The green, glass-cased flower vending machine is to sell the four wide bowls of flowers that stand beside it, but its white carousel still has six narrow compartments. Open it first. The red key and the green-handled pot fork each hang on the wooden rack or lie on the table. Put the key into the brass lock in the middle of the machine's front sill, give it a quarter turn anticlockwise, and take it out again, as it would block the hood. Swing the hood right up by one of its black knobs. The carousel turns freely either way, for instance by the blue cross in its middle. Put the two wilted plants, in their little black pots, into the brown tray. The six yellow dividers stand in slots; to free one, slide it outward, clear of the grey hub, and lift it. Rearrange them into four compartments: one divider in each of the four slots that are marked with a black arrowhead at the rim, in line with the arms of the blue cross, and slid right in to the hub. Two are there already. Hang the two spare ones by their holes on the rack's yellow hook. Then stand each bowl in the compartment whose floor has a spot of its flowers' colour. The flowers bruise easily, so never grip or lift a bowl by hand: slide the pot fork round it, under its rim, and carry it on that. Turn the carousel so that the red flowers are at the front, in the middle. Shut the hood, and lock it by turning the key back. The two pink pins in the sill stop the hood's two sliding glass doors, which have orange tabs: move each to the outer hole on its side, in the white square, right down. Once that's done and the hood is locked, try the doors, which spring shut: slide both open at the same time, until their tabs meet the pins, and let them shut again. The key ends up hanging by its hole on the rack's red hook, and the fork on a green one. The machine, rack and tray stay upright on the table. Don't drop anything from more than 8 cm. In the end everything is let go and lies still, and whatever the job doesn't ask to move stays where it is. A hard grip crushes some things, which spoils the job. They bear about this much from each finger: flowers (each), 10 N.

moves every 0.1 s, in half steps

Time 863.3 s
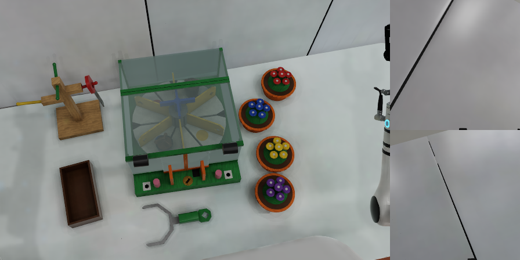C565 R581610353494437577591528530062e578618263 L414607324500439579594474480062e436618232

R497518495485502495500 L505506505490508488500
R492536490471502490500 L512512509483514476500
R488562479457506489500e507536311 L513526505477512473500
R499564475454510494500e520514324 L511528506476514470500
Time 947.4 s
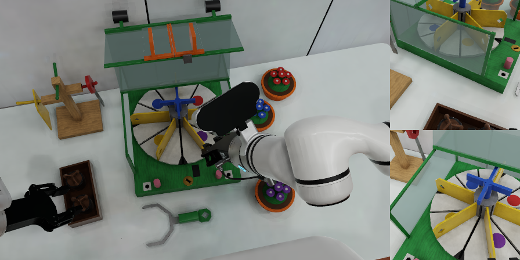C565 R506668320470585543581499559017e582586295 L439679295552574541562500422042e395576226

hold
hold
hold
R489514514
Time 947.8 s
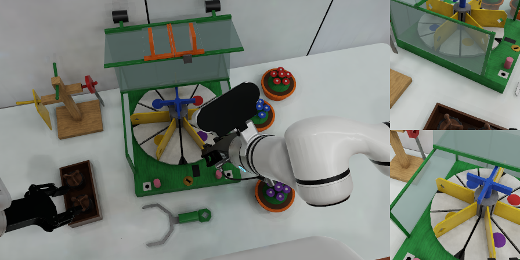C565 R506669320470585543581499559017e582587295 L439679295552574541562500422042e395576226

R478526528
R473530529
R475528521
R480524518
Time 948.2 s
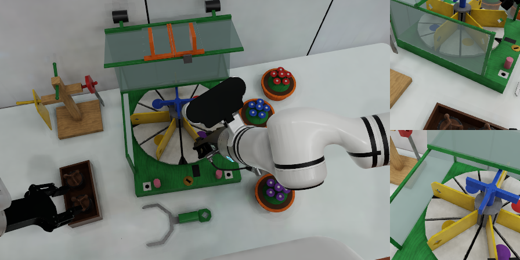C565 R502675326470585543581499559017e578588294 L439679295552574541562500422042e395576226

R486512509
R489512506
R491516506
R491514506
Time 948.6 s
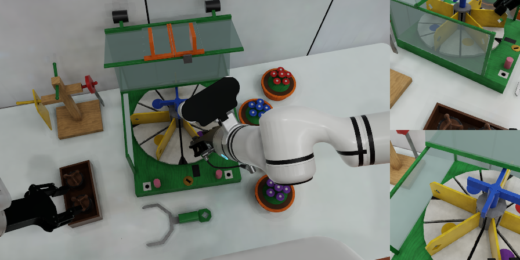C565 R501678328470585543581500558017e576590294 L439679295552574541562500422042e395576226

R491510506
R492508507
R493508505
R493508505
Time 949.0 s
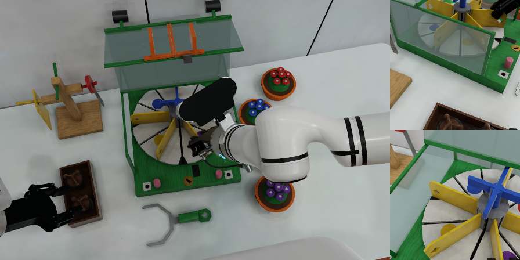C565 R500680329470585542581500558017e575591293 L439679295552574541562500422042e395576226

R492508507
R493506505
R496502501502500502483
R496500501502500502483
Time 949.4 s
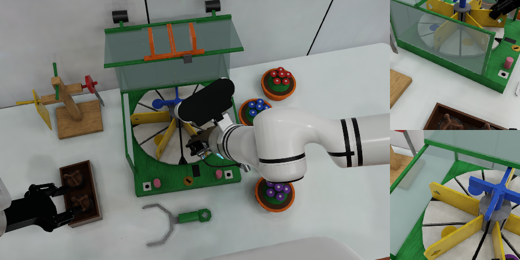C565 R499681329469585543581500559006e574591293 L439679295552574541562500422042e395576226

R498500500500500500492
hold
hold
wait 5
R505500495
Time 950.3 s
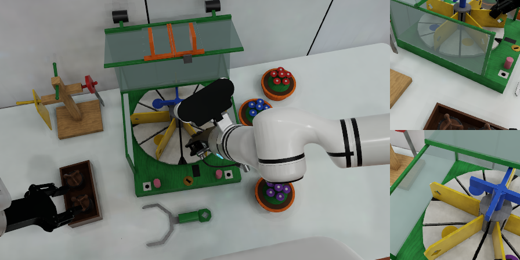C565 R499681329469585543581500559003e574592293 L439679295552574541562500422042e395576226

R508500489
R511500486
R511500486
R508486493
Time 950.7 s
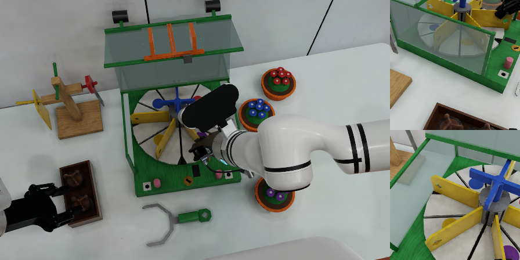C565 R501681326469585543581500558003e576592293 L439679295552574541562500422042e395576226

R502470498
R490474498498514500498
R483488492496530497498
R473498482495534497498
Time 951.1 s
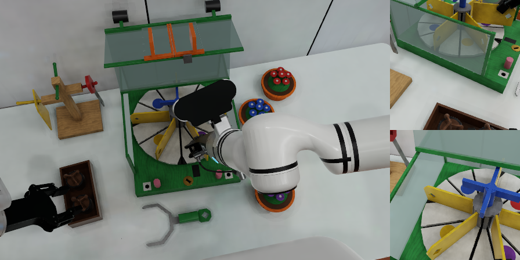C565 R499677326477586545589500545003e570592293 L439679295552574541562500422042e395576226

R469498481495532497498
R472498486495528497498
R474498486494524499498
R480498490496520499498
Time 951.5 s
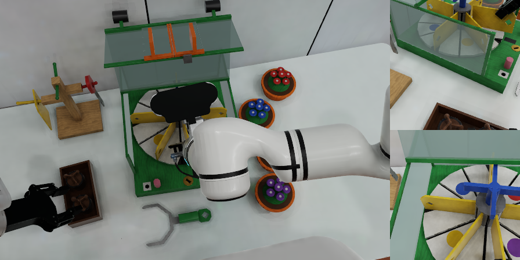C565 R495677323488588545597500525003e557594290 L439679295552574541562500422042e395576226

R489498494498510500498
R489500496498508500498
R490500500498514500498
R484498497498514500498e462482498
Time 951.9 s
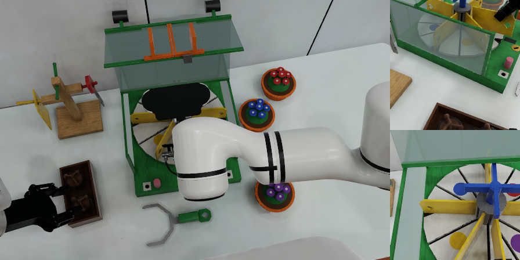C565 R493677323493589544599500516003e551594289 L439679295552574541562500422042e395576226

R487500495496514499498e462478498
R486496499498510500498
R490496500
R496498499
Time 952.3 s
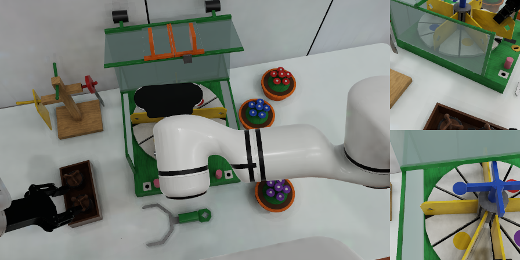C565 R491677322496590543599500510003e546591288 L439679295552574541562500422042e395576226

hold
hold
R496502501
R494506501500502500498
R492506498
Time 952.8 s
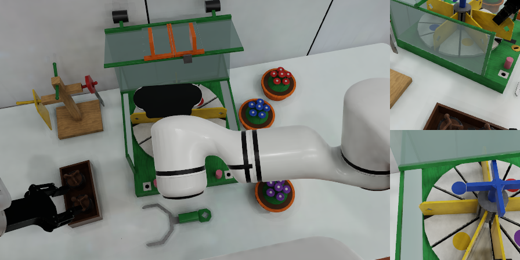C565 R491678322496590543600500509003e545591288 L439679295552574541562500422042e395576226

R494506499
R498504502e492484507
R500502502e494480509
R501496506
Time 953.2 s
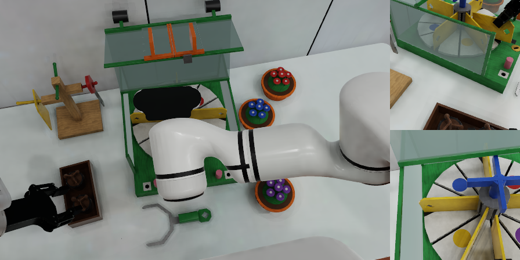C565 R491679322496590543600500509003e545589289 L439679295552574541562500422042e395576226

R503498505
hold
R504500503
R502502502e493486505
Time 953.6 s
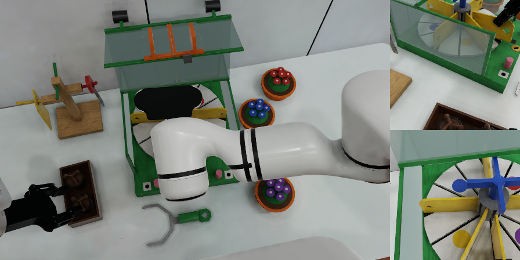C565 R491679322496590543600500509003e545589289 L439679295552574541562500422042e395576226

R500504502e491484504
R497502505508500500498
R497508505512500500498
R497506504508498500498
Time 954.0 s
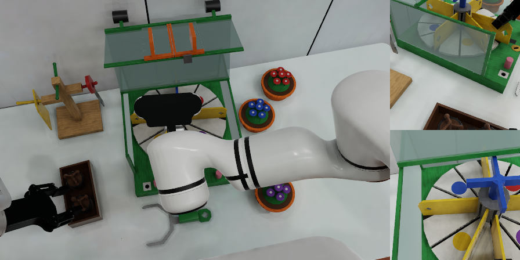C565 R491680322496588547600499509003e543588289 L439679295552574541562500422042e395576226

hold
hold
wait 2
R499502506504502501498
R498504510
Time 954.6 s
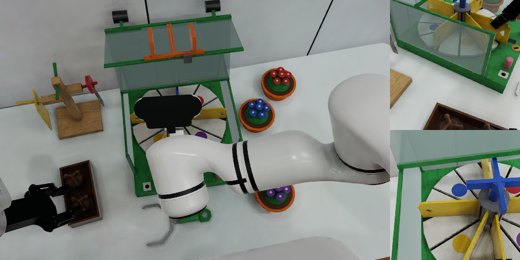C565 R491680323496587549600500508003e543589288 L439679295552574541562500422042e395576226

R498504510
R498502510
R498500508
R498500508e495484505
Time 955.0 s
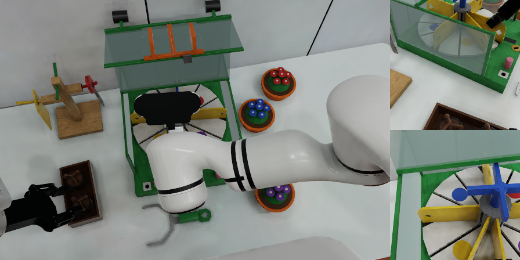C565 R491681325496587550600499509003e542589288 L439679295552574541562500422042e395576226

R498500510e492482507
R498498510
R499498504
hold
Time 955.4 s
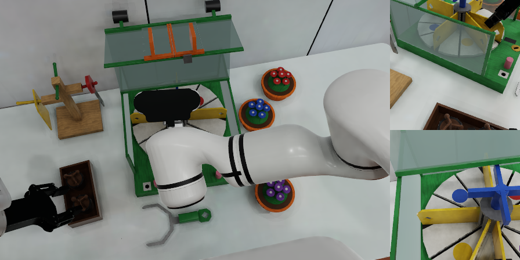C565 R490681326496587549600499508003e542587289 L439679295552574541562500422042e395576226

R499498504502500500514
R499498504502500500513
R500498502502500500510
hold
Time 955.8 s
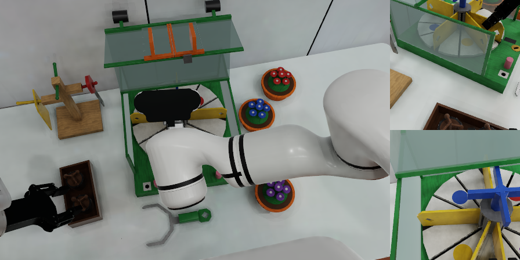C565 R490681326496587550600500508014e542586289 L439679295552574541562500422042e395576226

hold
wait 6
R503476486 L519486514504490501500
R504450472 L541470527508480502500
R513450478500498500500 L550460527505480503494
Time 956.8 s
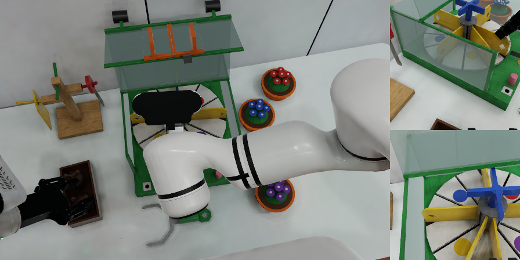C565 R491675322496587550600500509014e543584291 L446675298548573548569502428041e394573226

R526462485500496500500 L546460526501480504494
R533470487 L547458530503482505494
R548472487500496500500 L547460528501486504488
R562474488500494500500 L548462526497486504489
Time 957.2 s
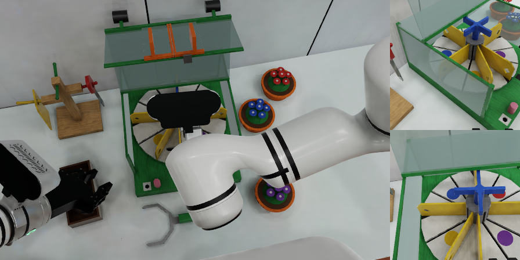C565 R498668318493587549599500513014e550580295 L456668302540575553578502438029e396566234

R571474492 L551460531497486505494
R549482498500500498500 L536472522499492504500
R549486500500498498500 L538480522495494503494e527486548
R561484492500496500500 L543488521489488506494e541482566
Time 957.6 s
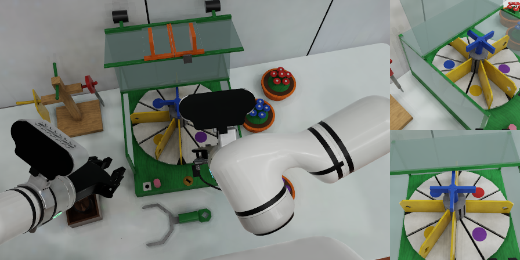C565 R509664316492587549599500516014e560578298 L463663307533578553583503445022e401560247

R575482493500496500500 L560480527487486503494
R551488498 L543486517491494504500
R545488501e547502500 L534498521489494506500
R542486494500498500500e549504498 L528512522484490507500e551492549
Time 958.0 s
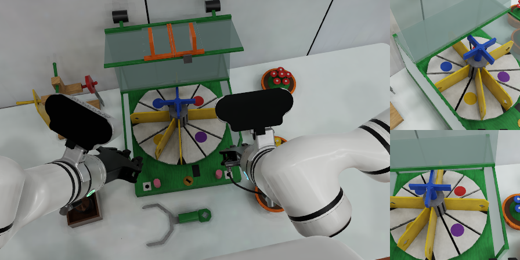C565 R520661315491587549598500518014e571576300 L471662311526584548587501451019e412555260

R546488495 L535506526487494505500e548498543
R535490497502498500500 L526510514487494503500
R518496502 L515512515491496504500
R506500501 L514512513491496504500e523510517
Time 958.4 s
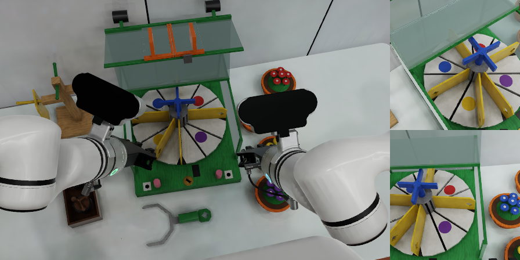C565 R525660314490586549598500519014e577576299 L475664315521588542589501454019e420555267

L512512511493496503500e512520511
L507514504492496500500
Re507512495 L502512502493498503500
Re507512495 L508506510496498501500e504522503
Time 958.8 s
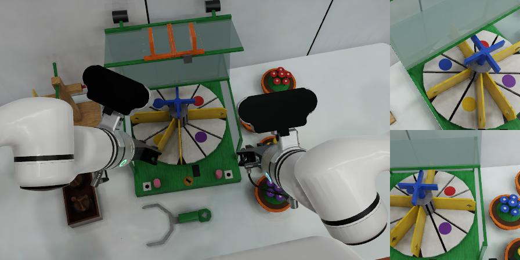C565 R525660314490586550598500519014e577577299 L477666317519591538590500456019e423557269

L509508508495498503500e500534500
L502514502493494503500
L500510498
hold
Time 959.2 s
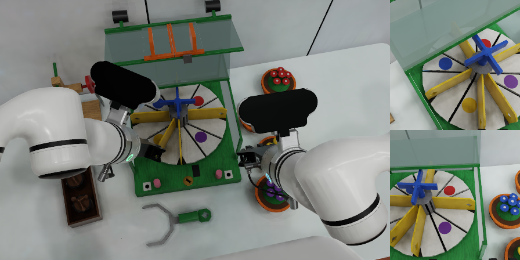C565 R525660314490586550598500519014e578577299 L477667318517592536591500458019e423561269

Le493514496
Le493514496
L498504498
hold
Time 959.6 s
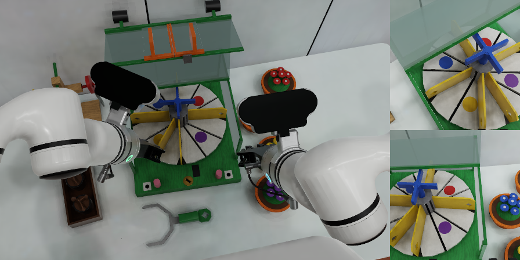C565 R525660314490586549598500519014e578577299 L477667318516592536591500458019e423562269

L504498503
hold
hold
hold
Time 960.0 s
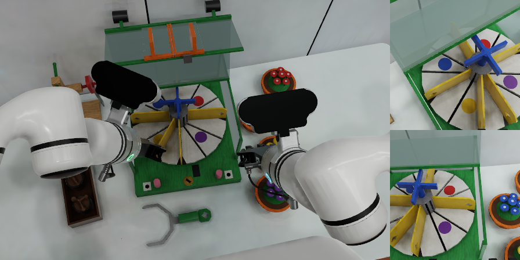C565 R525660314490586549598500519014e578577299 L478667318517592536591500457019e423563269

hold
hold
L505516513507500495500
L511532527514500493500
L514542523514502493500
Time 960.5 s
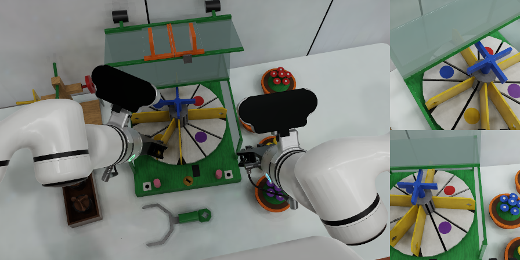C565 R525660314490586549598500519014e578577299 L479671322519589542591500458019e422568268

L514538519514502493500e487580473
L513532515511500494500e486578470
L504522503
L504518503
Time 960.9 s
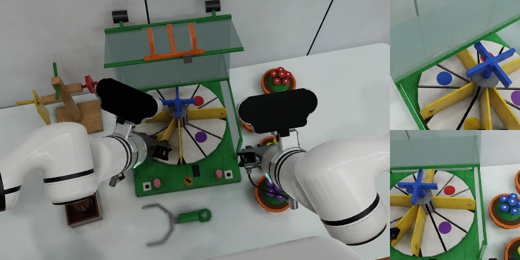C565 R525660314490586549598500519014e578577299 L480676325522585547591500458019e421580264

L506514511
L507514508500502498500e502526490
L507510504e499526487
L502514500
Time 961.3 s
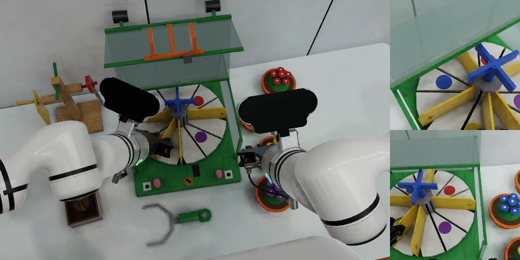C565 R525660314490586549598500519014e578577299 L481679327523585548590500457019e422584263

L504514503
L507512506
L505512505
L504506503500500500482
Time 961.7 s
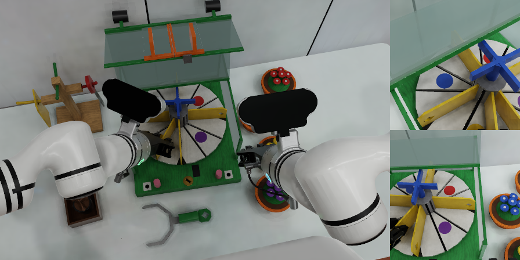C565 R525660314490586549598500519014e578577299 L481681328523585548590500457014e423585263

L504500501502500500482
L504498499502500500492
L500500500
hold
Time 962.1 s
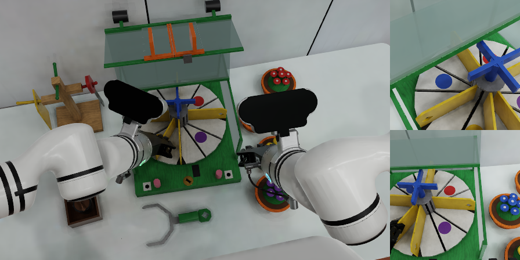C565 R525660314490586549598500519014e578577299 L482681328522585548590501457002e423586263

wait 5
L497500493
L495500487
L491500484
L491500484
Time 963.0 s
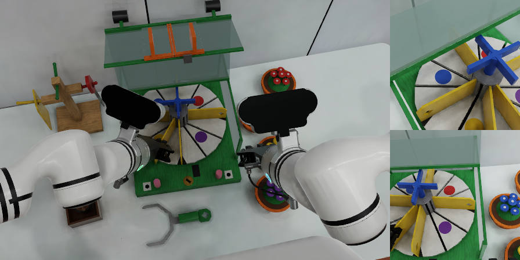C565 R525660314490586549598500519014e578577299 L481681325523585548590501457003e421586262

L494480491
L495460495
L494440499496502507498
L488430500492504517498
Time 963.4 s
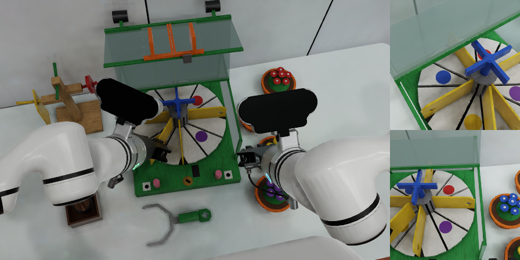C565 R525660314490586549598500519014e578577299 L480673323520587545590502456003e420580263

L495444505497504514498
L493444503496506520498e521454525
L485438495490508527498
L496442501494508519498
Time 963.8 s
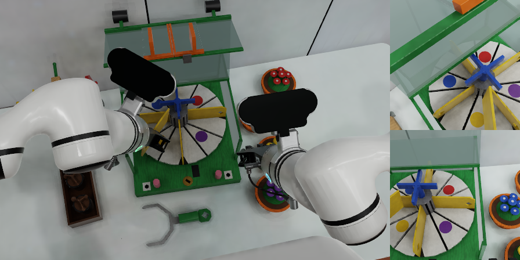C565 R525660314490586549598500519014e578577299 L478662323509591541587513451003e425568269

L484446499493508523498
L474440497489510532498
Re505510497 L471436500491514533498
Re505510497 L470446498493516533498
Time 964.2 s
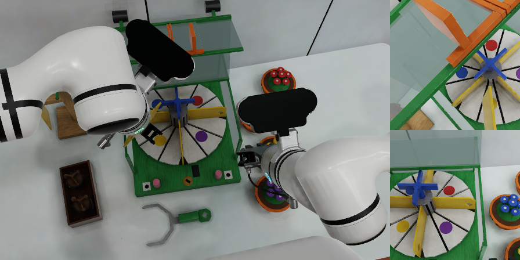C565 R525660314490586550598500519014e578578299 L473651322492594534577527443003e432558274

L460460496493518533498
L458468495493522531498
L452482494494522529498
L447488497494522527498
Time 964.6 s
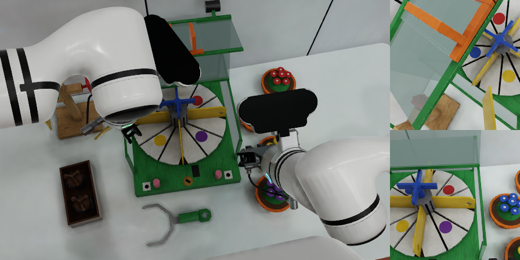C565 R525660314490586549598500519014e578578298 L463646320477592532559539430003e437552275

R476498517502496500500 L444498496492526527498
R454496535504492501500 L443504498493528525498
R438494540505488503494 L449508500496524520498
R439494538505488503494 L455512499497520516498
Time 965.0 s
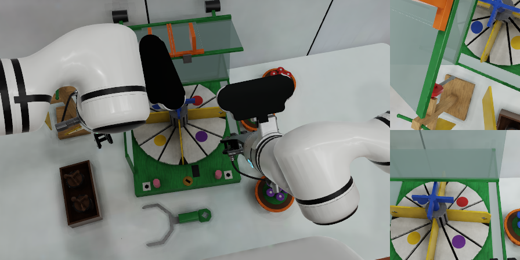C565 R517659321487585552597499525010e574577299 L453647320468589533538544419003e435552274

R441494539505490503500 L461514500495520513498e477522493
R441496539505490503492 L463516500496520511498e471526492
R439500538505488503493 L458520497496520511498
R439500536505488503500 L460520498496520511498
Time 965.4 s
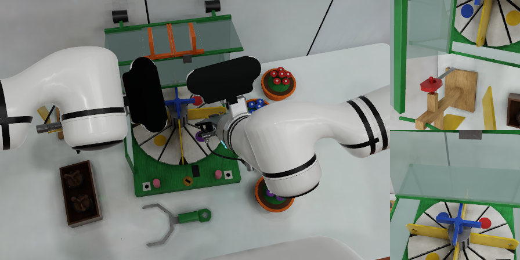C565 R505659330482582554595499532000e569577299 L445651320465587536520544412003e430556272

R441508537507488504500 L459520502496522511498
R439514538507488504500e475522493 L456524503495526513498e462530484
R453516527504490503500 L463520500498520510498e465534482
R468522516502494502500 L460528498496522509498
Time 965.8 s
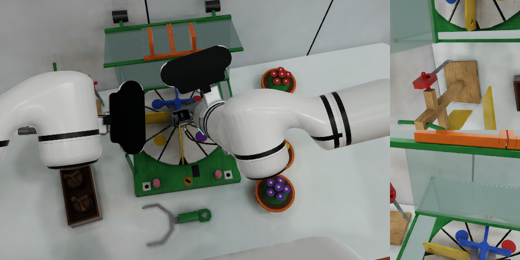C565 R495662338477579556592500539000e564579298 L437655321465585540500542409003e424560269

R477530514502494500500 L453532502495530513498
R484532507 L446532505495532513498
R491530502 L452532506495534513498e451536463
R493520496 L453530509497532514498e451544459
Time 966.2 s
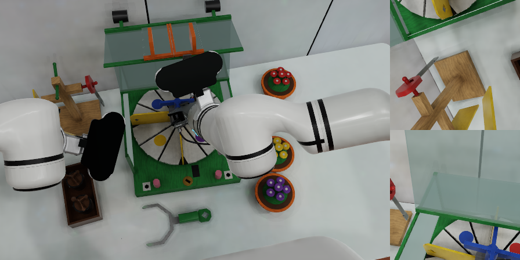C565 R492667339475579556591499541000e562582297 L428661323467583546473538412002e416564264

R486508491 L451536502498530512498
R483500492 L456532507498532512498
R483498494 L455528509499534514498
R481498494 L461524512501534515499e466530458
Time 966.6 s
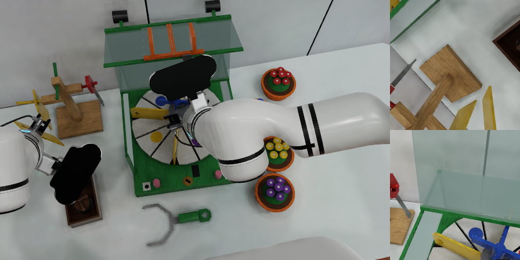C565 R490668339476579556591499541000e560583296 L420668325472580553447533422002e410568258

R483500494 L461524510501532515499e467536454
R486500497 L461526508501530515499
R488500498 L465522511501532516499
R488500498 L470516516503532517499e483526466
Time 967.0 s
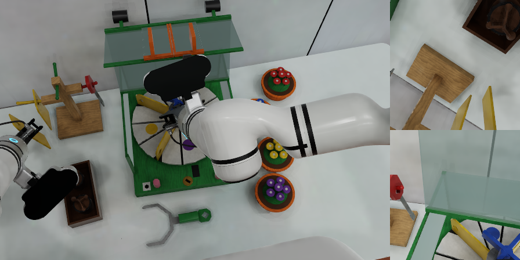C565 R489668339476579556591499541000e558583296 L413672328476576560426526438002e405573251

R488500498 L472512517504532519499e482532461
R490500498 L475516511504528519499
R493500496 L483514515504528519499
R495500497 L492506511502518511499
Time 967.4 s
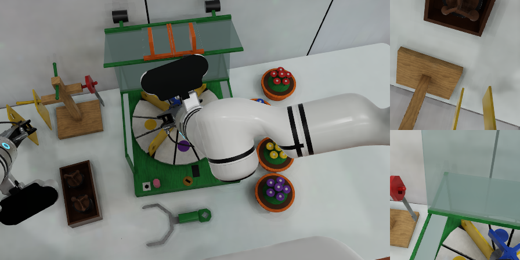C565 R488668339476579556591499541000e557583296 L408674332479571567412517455002e403578245

R496500497 L494504509502516511499e495522476
R496500497 L493500515503520515498e495528474
R496500497 L488506508503514513498
R496500497 L497504504501508506498
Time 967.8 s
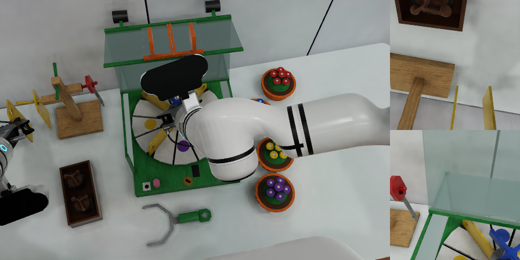C565 R487668339475579556591499541000e557583296 L407674334481568571406509466003e402581242

L501500506501508506498
L498496510502510511498
L496496511503512513498e500516488
L498498510504512511498e501518486
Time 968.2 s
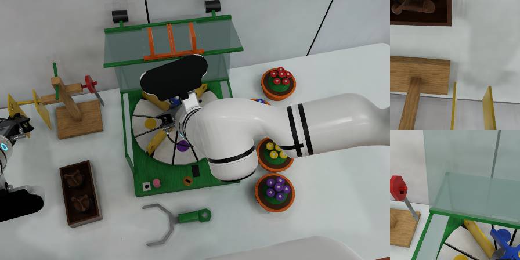C565 R487668339475579556591499541000e557583296 L406673337481565573404502473003e402583241

L497502505503508507498
hold
hold
hold
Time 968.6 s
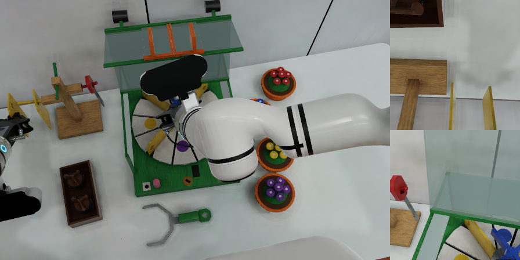C565 R487668339475579556591499541000e557583296 L406673337482564574403500476003e402584240

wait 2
R503488496 L509500504498502502498
R506478493 L517498508
R510472500 L518496510
R512474502 L515500505
